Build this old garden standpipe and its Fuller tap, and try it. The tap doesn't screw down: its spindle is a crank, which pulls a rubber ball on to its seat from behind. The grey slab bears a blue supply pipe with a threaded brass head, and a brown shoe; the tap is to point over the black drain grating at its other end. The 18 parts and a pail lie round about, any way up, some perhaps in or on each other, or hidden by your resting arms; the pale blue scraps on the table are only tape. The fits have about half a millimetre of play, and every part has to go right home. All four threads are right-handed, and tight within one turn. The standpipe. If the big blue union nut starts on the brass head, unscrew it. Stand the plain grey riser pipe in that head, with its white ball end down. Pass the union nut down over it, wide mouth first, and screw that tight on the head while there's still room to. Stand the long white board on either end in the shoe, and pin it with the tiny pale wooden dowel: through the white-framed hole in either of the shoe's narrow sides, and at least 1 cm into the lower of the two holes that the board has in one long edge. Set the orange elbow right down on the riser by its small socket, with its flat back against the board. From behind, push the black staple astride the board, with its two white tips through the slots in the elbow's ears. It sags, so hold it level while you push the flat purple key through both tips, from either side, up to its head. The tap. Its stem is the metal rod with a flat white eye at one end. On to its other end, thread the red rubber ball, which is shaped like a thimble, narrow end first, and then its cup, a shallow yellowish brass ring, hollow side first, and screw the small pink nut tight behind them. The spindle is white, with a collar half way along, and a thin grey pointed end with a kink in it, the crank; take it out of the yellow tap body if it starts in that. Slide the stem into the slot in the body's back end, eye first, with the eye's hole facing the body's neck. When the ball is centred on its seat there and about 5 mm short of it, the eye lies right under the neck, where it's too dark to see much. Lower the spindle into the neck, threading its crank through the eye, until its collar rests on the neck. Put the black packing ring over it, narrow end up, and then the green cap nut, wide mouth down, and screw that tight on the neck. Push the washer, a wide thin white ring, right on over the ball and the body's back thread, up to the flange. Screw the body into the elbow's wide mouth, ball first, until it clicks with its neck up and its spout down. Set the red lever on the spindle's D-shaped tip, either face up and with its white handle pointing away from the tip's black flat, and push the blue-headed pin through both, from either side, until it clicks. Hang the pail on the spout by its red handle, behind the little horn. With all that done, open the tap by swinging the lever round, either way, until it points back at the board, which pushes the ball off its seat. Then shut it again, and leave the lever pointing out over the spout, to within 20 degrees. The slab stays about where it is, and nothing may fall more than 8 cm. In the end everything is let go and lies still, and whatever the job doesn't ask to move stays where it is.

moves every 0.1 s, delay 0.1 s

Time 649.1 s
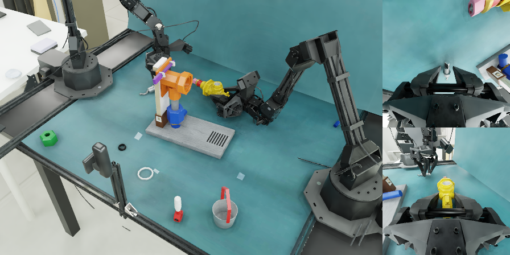C543 R524689499431511572572502569040 L474695511498597475539478411036

L498502500
hold
L498502499
L498503499
L498502499
hold
L500500500
L502499500
L502499500
hold
L502499501
L502499501
L502499500
L502499500
L502499500
L502499501
L502499500
L502499500
L502499500
L502499500
hold
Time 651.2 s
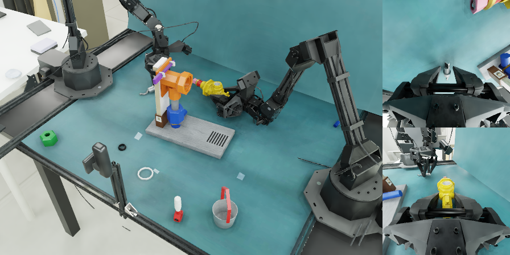C543 R524689499431511572572502569040 L474695511498597475539478411036

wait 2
L501499501500500500465
L500500500500500500465
L500500500500500500479
L500500500500500500488
L500500500500500500488
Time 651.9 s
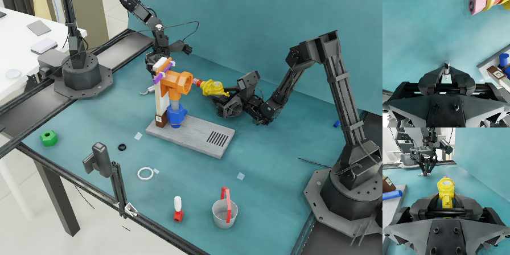C543 R524689499431511572572502569040 L474695511498597475539478411013

L500500500500500500488
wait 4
L500492500
L500485500
L504479500501500495490
L508477499502501489490
L513478498503501483490
L514481497504502480490
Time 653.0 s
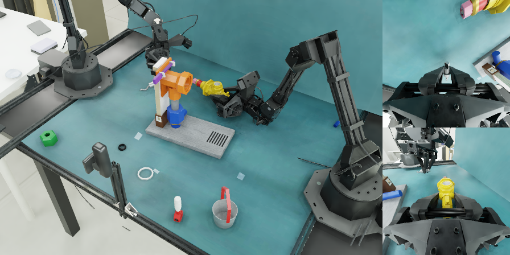C543 R524689499431511572572502569040 L477688510506597477536476410013

L514484497504503480490
L515486496503503481490
L518485495503503480490
L521484495504503478490
L520485495504503480490
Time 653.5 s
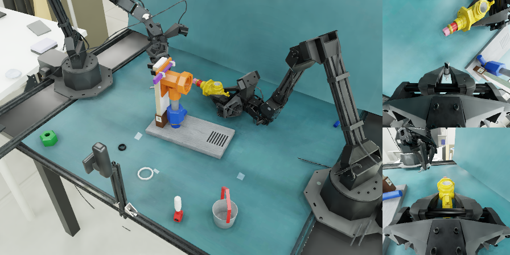C543 R524689499431511572572502569040 L485681508534592481523472407013

L519486496504502482490
L519486496504502483490
L519485496504502483490
L519485496504502483490
L520484496505502483490
